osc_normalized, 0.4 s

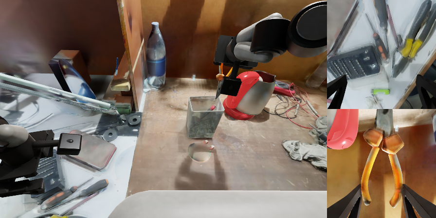R 510 -136 323, 74 -16 -65, 24 97 2, 51. L 227 348 181, -1 5 -100, -97 -26 0, 89. Base. Camera 66 61 566, 70 0 -72, 0 -100 0

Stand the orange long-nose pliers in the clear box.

[0.012, 0.069, -0.001, -0.027, -0.031, 0.052, 0.79, 0.000, 0.000, 0.000, 0.000, 0.000, 0.000, -1.00, 0.000, 0.000, 0.000]
